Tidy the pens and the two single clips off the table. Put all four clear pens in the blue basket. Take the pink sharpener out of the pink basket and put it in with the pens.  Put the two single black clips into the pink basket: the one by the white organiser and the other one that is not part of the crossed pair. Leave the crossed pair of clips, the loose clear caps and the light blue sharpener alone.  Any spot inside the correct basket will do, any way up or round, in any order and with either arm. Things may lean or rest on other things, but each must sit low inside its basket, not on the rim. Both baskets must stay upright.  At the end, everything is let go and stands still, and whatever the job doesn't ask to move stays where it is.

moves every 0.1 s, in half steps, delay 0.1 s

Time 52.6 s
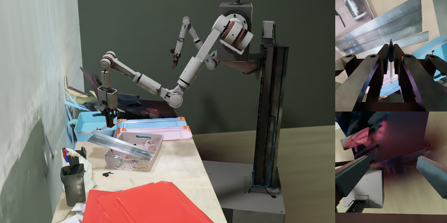C520 R510657902476597504520501598078e576651911 L426672684497597525417484553009e504636673 E500556

L434506611507484507500
L434508613507486507500
L436512610507486505500
L438520610507486505500
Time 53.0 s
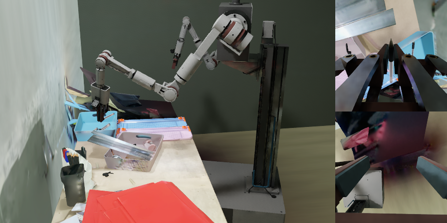C520 R510657902476597504520501598078e576651911 L411674708489595528412478541009e499633687 E500556

L438526608507486505500
L441540603507486503500
L442554599507488503500e487476560
L453568585505492503500
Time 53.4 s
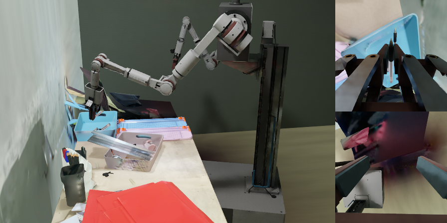C520 R510657902476597504520501598078e576651911 L397682730482593531409473530009e495629700 E500556

L466578574504494501500
L476576545
L491572526
L491552516
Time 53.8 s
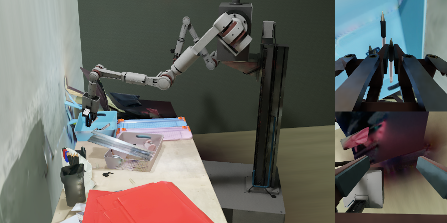C520 R510657902476597504520501598078e576651911 L389700744480592533408471525009e493624707 E500556

L496542509
L497532507
L499526504
L498514502
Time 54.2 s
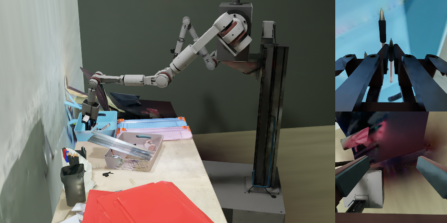C520 R510657902476597504520501598078e576651911 L387706745479592533408470525009e491622707 E500556

L500504502
L504502501e503508495
Le505508493
hold
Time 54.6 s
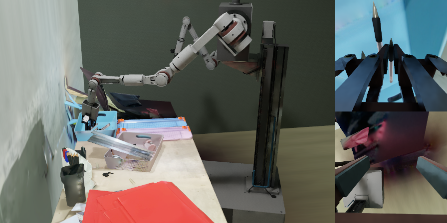C520 R510657902476597504520501598078e576651911 L389708747480592533408471526009e490621707 E500556

hold
hold
hold
hold
hold
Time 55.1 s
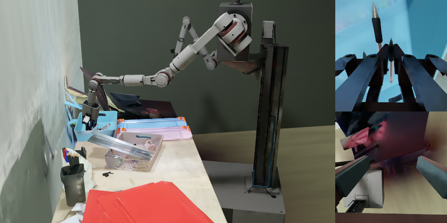C520 R510657902476597504520501598078e576651911 L388708746480592533408471526009e491622707 E500556

hold
hold
L500500500500498500540
L500500498500498500540
L503486495500500500540
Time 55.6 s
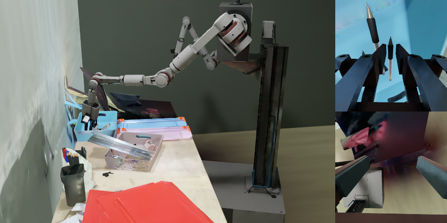C520 R510657902476597504520501598078e576651911 L388707746480592533408471525028e491622707 E500556

L507470493500500500524
L521454482498496498511
L537442470497492496500
L561442459496488493500
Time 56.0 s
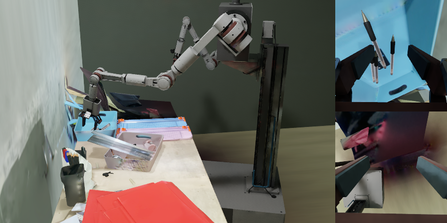C520 R510657902476597504520501598078e576651911 L393697742481593531407473524060e496628706 E500556

L586448449494484489500
L596458447494480489500
L603470445493478487500e557554487
L607480444491478487500e556550485
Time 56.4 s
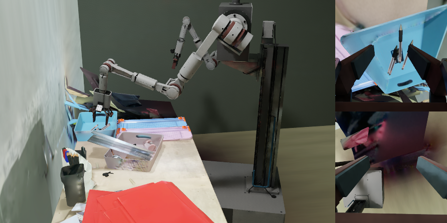C520 R510657902476597504520501598078e576651911 L414688731487596524402484510060e506639705 E500556

L607488442489480488500
L605488445489478488500
L609490444489478488500
L609490444490478490500
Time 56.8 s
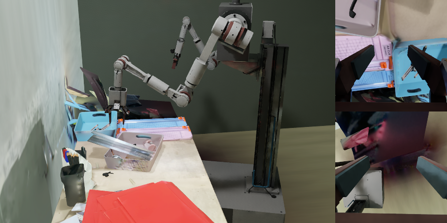C520 R510657902476597504520501598078e576651911 L437685718493599514400493496060e518648704 E500556

L608492446490476490500
L608494446490476490500
L607496444488476492500e560530484
L598502450489480494500e562530482
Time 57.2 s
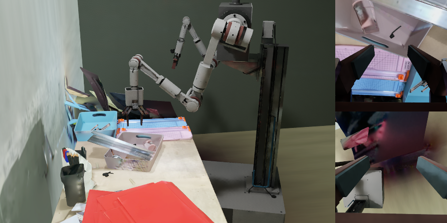C520 R510657902476597504520501598078e576651911 L458683708498600506402500480060e529654704 E500556

L587510456491484496500
L557524470494486499500
L533538483496492501500
L519534492
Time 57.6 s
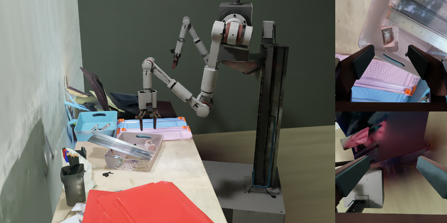C520 R510657902476597504520501598078e576651911 L474688699500600499405500469060e542659701 E500556

L507528496
L502514498
L504504497
hold
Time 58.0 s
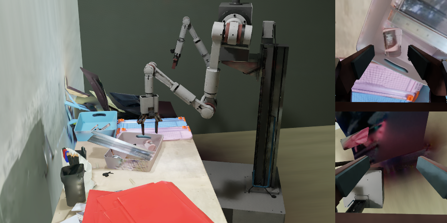C520 R510657902476597504520501598078e576651911 L474691699500600499405499469060e546660701 E500556

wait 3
L498516498500496500500
L495530495
L499540494502496500500
L499544494
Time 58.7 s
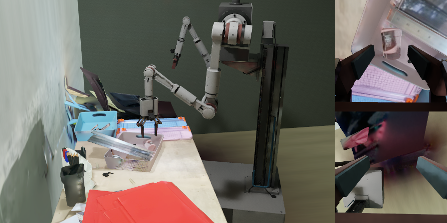C520 R510657902476597504520501598078e576651911 L473695698499600499406499467060e548660700 E500556

L501536496
L502528498
L502524500
L502524500e509504484
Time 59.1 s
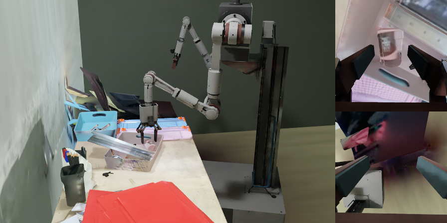C520 R510657902476597504520501598078e576651911 L473703698499600500406499466060e551661699 E500556

L502522500e508504480
L502518498
L502510500
hold
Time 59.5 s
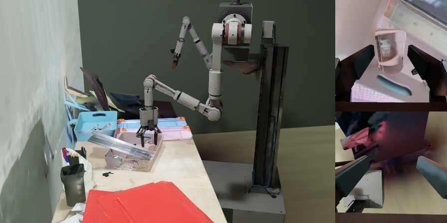C520 R510657902476597504520501598078e576651911 L473707698500600500406500465060e553662697 E500556

hold
hold
L500500498500498500460
L500500498500498500460
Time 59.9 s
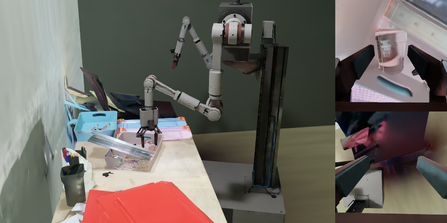C520 R510657902476597504520501598078e576651911 L474707698500600500406500465050e553662697 E500556

L500500500500500500460
L500500500500500500460
L500500500500500500460
hold
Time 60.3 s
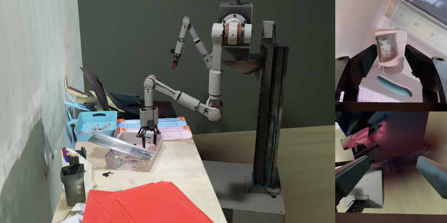C520 R510657902476597504520501598078e576651911 L473707698500600500406500465050e553662697 E500556

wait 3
L500484500
L500468500
L489444506500500498490
L482426512
L449424532500504500490
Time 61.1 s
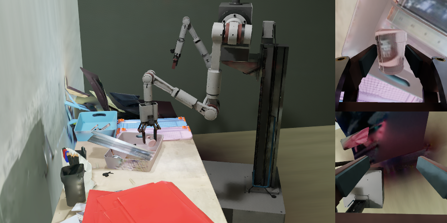C520 R510657902476597504520501598078e576651911 L473696698502600500406502465050e544659699 E500556

L424428549500508500490
L406446561500510502490
L397460567500510502490
L397474567500508502490
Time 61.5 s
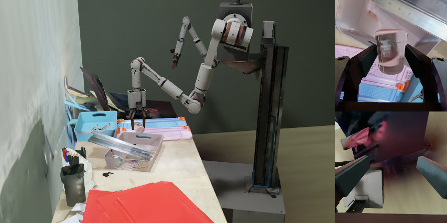C520 R510657902476597504520501598078e576651911 L457686708502600499405501470050e528653704 E500556

L397482567500508502490
L397492569500510500490e418444510
L395498569500510500490e418438508
L397508565498510500490
